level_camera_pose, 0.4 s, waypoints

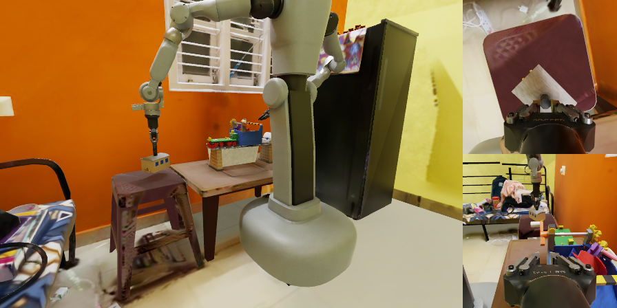R 192 124 1430, -78 42 -46, -50 1 87, 20. L -386 264 1068, 0 100 0, -34 0 94, 20. Camera 450, 0 25 97, 100 -1 0
R548531608422542454450501587020 L403566517500600500466500594020

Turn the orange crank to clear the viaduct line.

R548531608421542454450501587020 L417561542504600501474500597000
